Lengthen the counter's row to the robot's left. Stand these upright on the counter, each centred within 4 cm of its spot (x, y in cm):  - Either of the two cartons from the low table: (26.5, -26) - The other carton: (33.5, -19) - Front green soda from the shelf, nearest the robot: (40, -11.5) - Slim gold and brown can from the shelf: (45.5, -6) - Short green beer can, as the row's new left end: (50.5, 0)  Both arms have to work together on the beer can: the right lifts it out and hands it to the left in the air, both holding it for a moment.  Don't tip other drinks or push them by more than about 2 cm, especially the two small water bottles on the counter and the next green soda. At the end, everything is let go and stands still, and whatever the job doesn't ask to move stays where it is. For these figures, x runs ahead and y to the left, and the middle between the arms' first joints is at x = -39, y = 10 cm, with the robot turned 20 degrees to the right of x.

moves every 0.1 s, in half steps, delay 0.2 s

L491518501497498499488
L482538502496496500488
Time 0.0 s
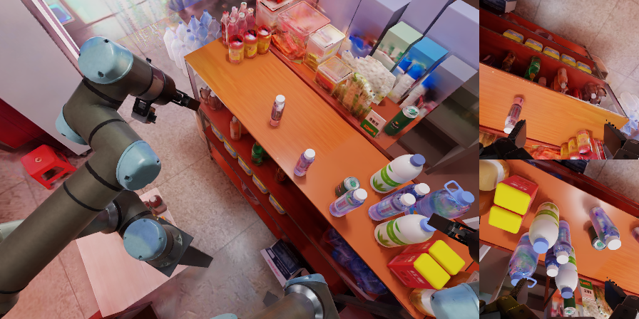C566 R620645274524588542412502547088 L460648364522588543412499547087

L469566503493492500489
L464578503491490501500
L453600503487486498500
L447612505486484499500
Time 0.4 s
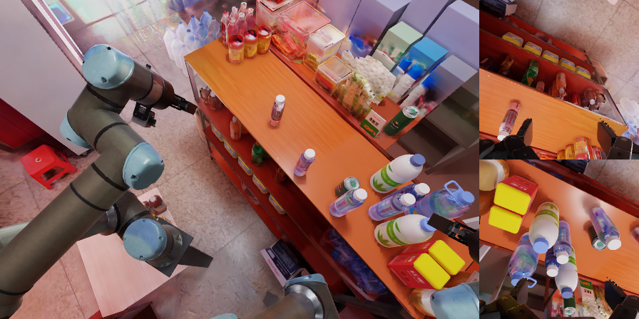C566 R620645274524588542412502547088 L456656364520589541410500544075

L438630506484482501500
L435636505484482501500
L433642502483482499500
L432642500483482499500
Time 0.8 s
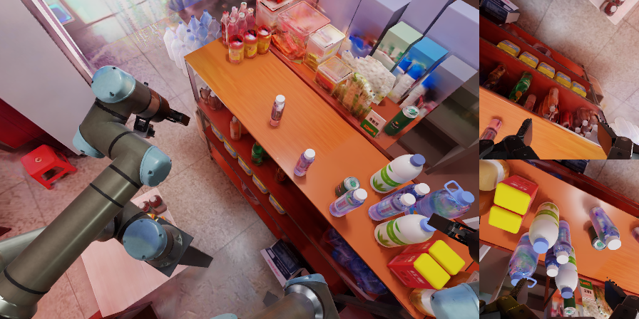C566 R620645274524588542412502547088 L446677365516593534406504535075

L433642499483482499500
L432640497483482499500
L431642495483482499500
L430640494484482501500
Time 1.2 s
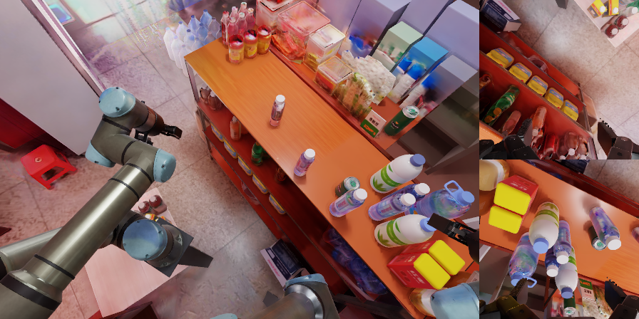C566 R620645274524588542412502547088 L434703365514596526403508523075

L430642494484482501500
L431640491483480499500
L431642486485480498500
L429640485486482499500
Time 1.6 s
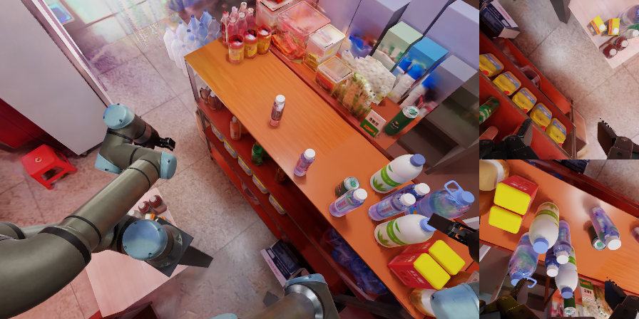C566 R620645274524588542412502547088 L421729364511598517401510510075

L430640482486482499500
L432640481486482499500
L433640475487480498500
L434640473488482500500
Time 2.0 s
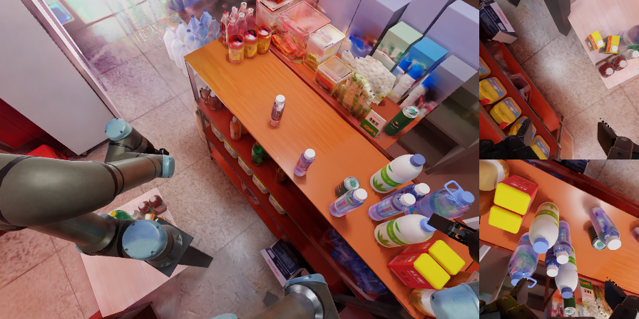C566 R620645274524588542412502547088 L408755362510599509401511497075

L434640470488480500500
L437642471491482501500
L438640468494480501500
L440640464494482501500
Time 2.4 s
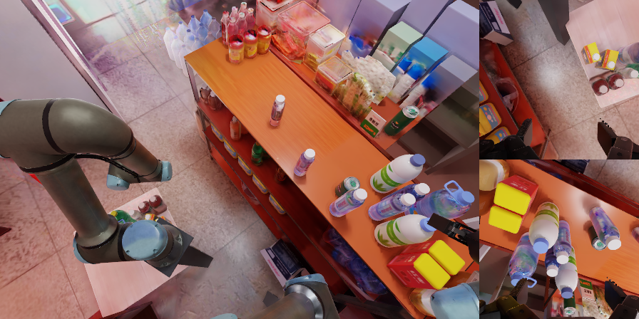C566 R620645274524588542412502547088 L396781357510599503402510485075

L443640460494480501500
L443642457497482502500
L447642453498482504500
L450640449500482504500
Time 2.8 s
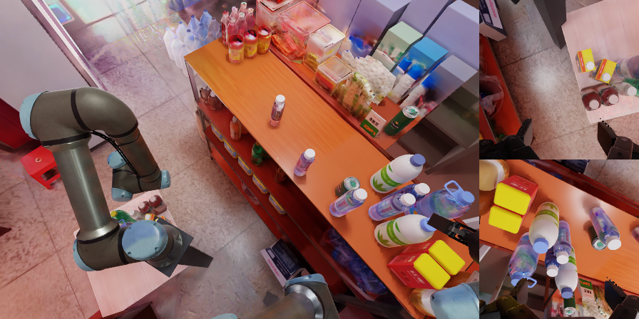C566 R620645274524588542412502547088 L387803351509600501404509474075

L459638438501480506500
L464636430505480509500
L476634423506482510500
L483630419507484512500
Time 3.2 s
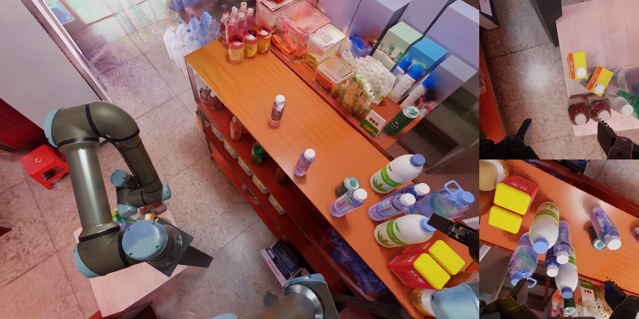C566 R620645274524588542412502547088 L377832340505600502408506461075

L492622425506486510500
L496616432506488510500
L499608453504492507500
L501604464503496505500
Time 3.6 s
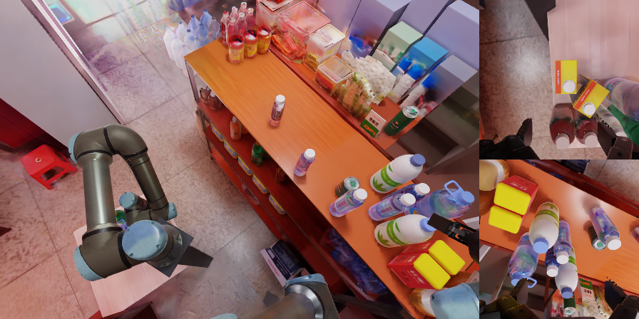C566 R620645274524588542412502547088 L374856326498600507412502453075

L500590481
L501582486502498503500
L501566494
L501558497
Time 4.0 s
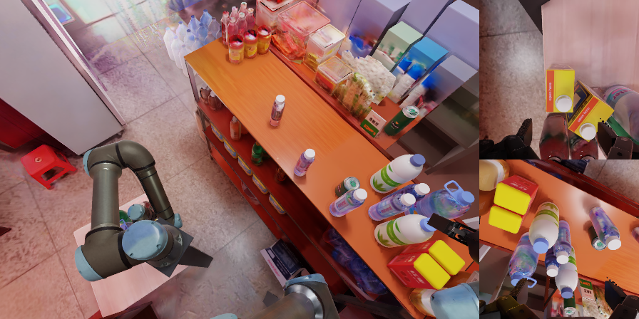C566 R620645274524588542412502547088 L374874320495599509413500450075

L500532500
L499514498
hold
hold
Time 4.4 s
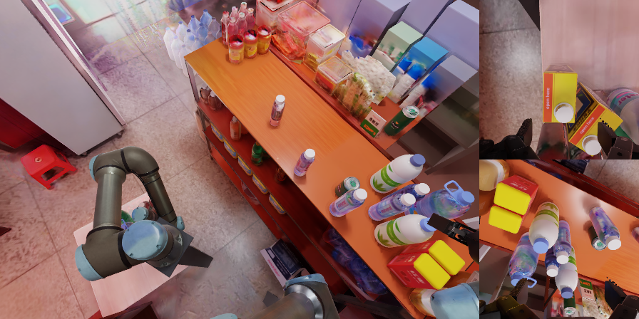C566 R620645274524588542412502547088 L374883320494599509414499450075

L504524500500502500500
L507548500
L507578500499504498500
L506588501
L503588501
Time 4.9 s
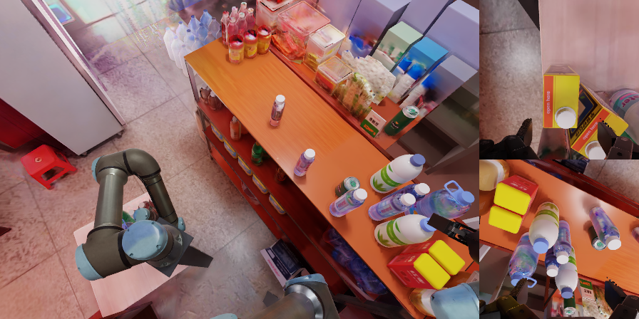C566 R620645274524588542412502547088 L375888320494599509413500450075

L502580499
L500566500
L500558500
L500544500
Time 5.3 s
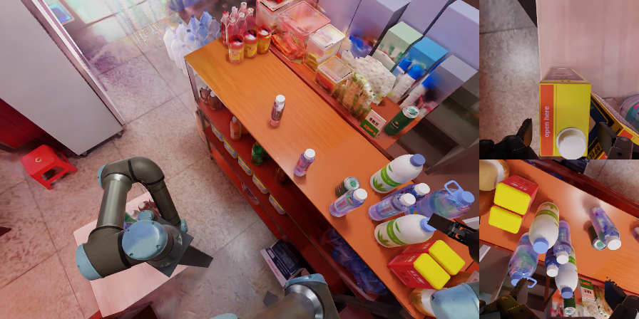C566 R620645274524588542412502547088 L375902320495599509413500451075

L501536497
L501520497
L502510499
L500502500500500500460
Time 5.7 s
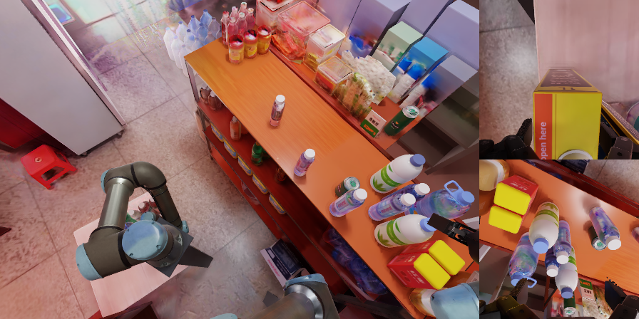C566 R620645274524588542412502547088 L375911320495599509413500451075

L500500500500500500460
L500498500500502500460
L500498500500500500460
L500494500500500500460
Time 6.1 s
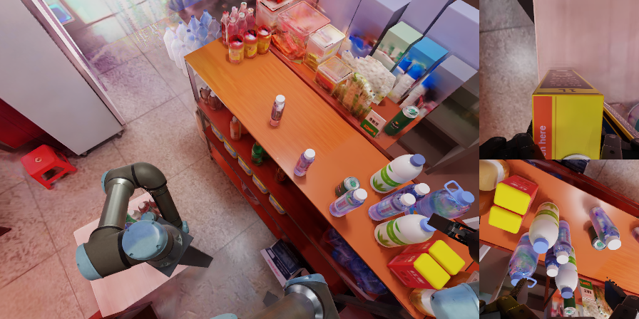C566 R620645274524588542412502547088 L375912320495599509413500451060

L498496504501500502460
L499496503501500502460
L499498506501500502460
L501500502500500500460
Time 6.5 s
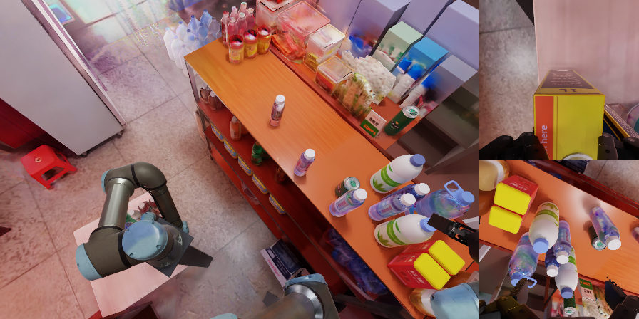C566 R620645274524588542412502547088 L376911320495599509413500451050

hold
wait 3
L498482501
L498466501
L499440503
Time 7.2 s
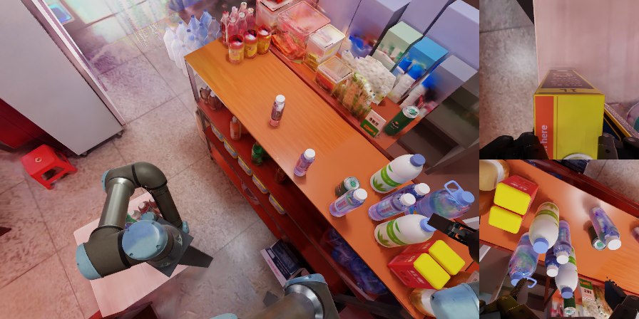C566 R620645274524588542412502547088 L376911320495599509413499451050

L499430503
L503410508
L503398512502502499490
L514384531501504497490
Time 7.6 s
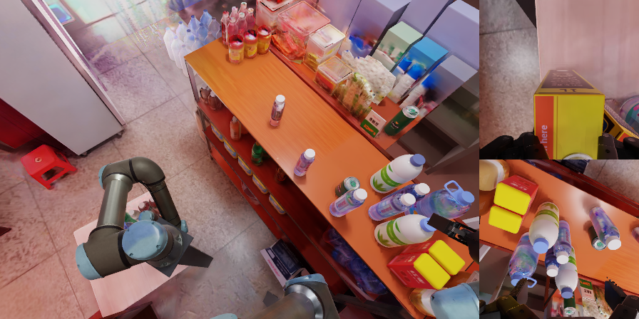C566 R620645274524588542412502547088 L376900320495599509413499451050

L522380547500506496490
L536380570499510498490
L537384578500512500490
L543392584501514502490
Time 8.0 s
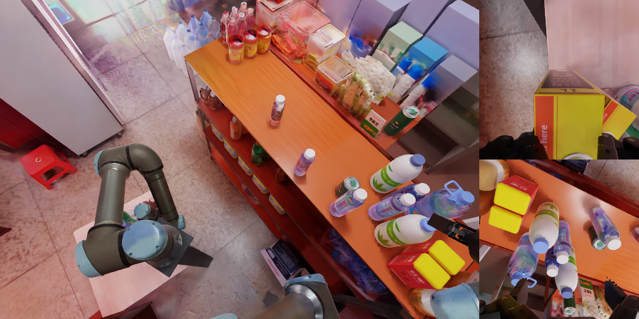C566 R620645274524588542412502547088 L379880326497600508411501454050

L543394584501514502490
L546400582501514502490
L547404579501514502490
L546414570501514502490
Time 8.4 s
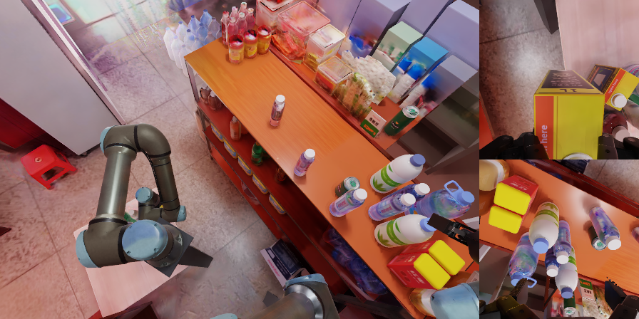C566 R620645274524588542412502547088 L387860340497600509408500462050

L544418564501514502490
L540428553500512500490
L538432550500510500490
L522460529500506500490
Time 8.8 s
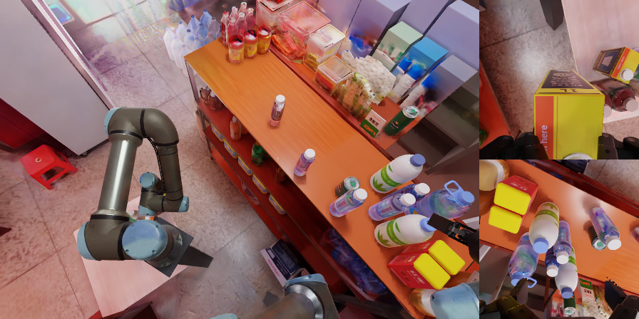C566 R620645274524588542412502547088 L395844353497599510405500470050

L510482513
hold
hold
hold
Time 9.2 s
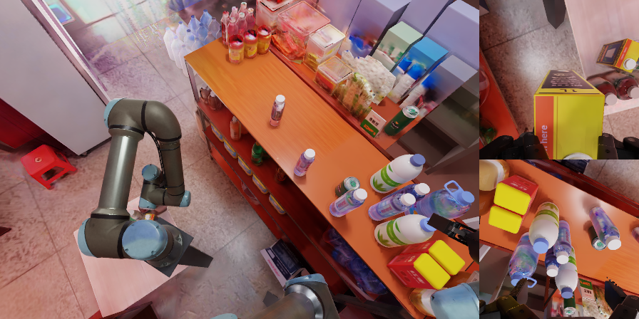C566 R620645274524588542412502547088 L399837358497599510404500474050

hold
L514476515500504500490
L528454530500508500490
L550422547502514499490
L558410549500516500490
L573390549500518500490
L579380548500518500490
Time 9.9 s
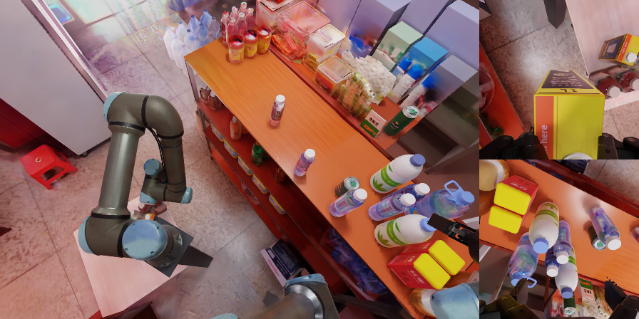C566 R620645274524588542412502547088 L404828363498600510402500479050

L586372541502520499490
L589370534502520499490
L591370526502522499490
L594370522502522499490
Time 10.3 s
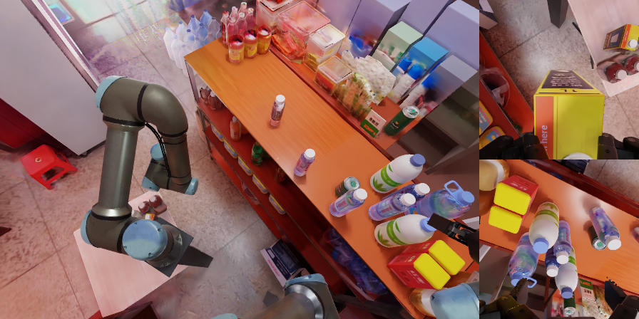C566 R620645274524588542412502547088 L419807371499600510400500491050

L595370517502522499490
L596370514500520500490
L595370509500520500490
L598368510502520499490
